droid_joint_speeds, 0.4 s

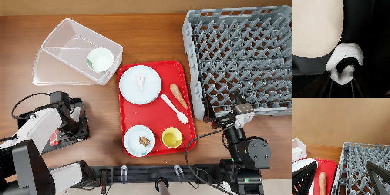R joints 0 0 2 -1 -10 -1, 240 -218 222, 98 18 1, 18 -98 2, 94. L joints 16 85 33 -46 -3 5, 151 297 18, -17 -1 -99, 18 -98 -2, 33. Camera 65 29 789, 30 -1 -95, -2 -100 0

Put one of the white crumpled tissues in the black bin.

[0.00, 0.00, 0.00, 0.00, 0.00, 0.00, 0.00, 0.01, 0.00, 0.00, 0.00, 0.00, 0.01, 0.50]
